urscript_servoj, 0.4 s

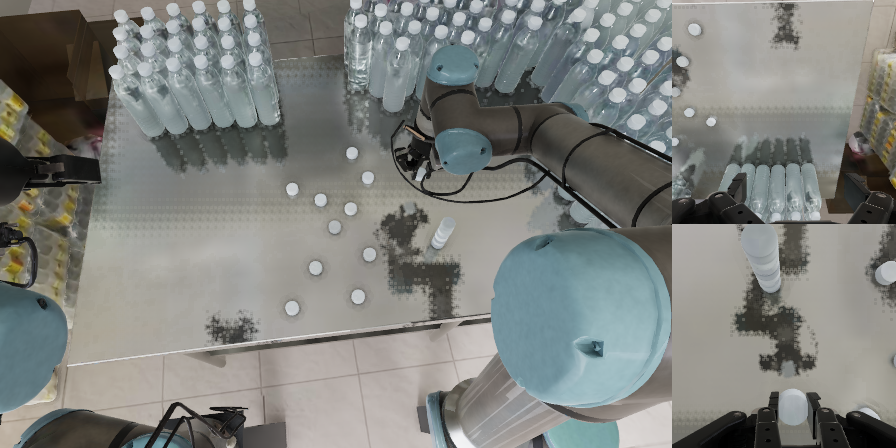R joints 87 -78 112 -124 -90 -3, 518 -200 90, 0 0 -100, 0 100 0, 28. L joints 73 -126 112 -102 -82 -15, 373 363 413, 47 0 -88, 1 100 0, 87. Camera 55 27 866, 42 -3 -91, -11 -99 -2
servoj([1.5179, -1.3578, 1.9576, -2.1686, -1.5729, -0.0535]) # right
rq_move(174) # right
servoj([1.2674, -2.1939, 1.9465, -1.7884, -1.4390, -0.2599]) # left
rq_move(2) # left

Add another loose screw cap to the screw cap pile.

servoj([1.4299, -1.7517, 2.2087, -2.0235, -1.5734, -0.1417]) # right
rq_move(210) # right
